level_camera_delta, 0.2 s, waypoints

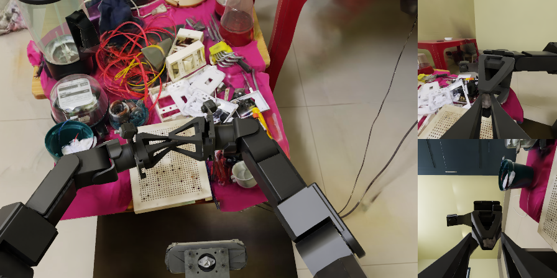R -80 912 618, -100 0 -9, 0 100 1, 43. L -86 912 615, 93 1 37, 37 -1 -93, 12. Camera 1094, 0 83 57, 100 0 0

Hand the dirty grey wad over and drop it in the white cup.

R500499500500500500499 L500500500500500500488
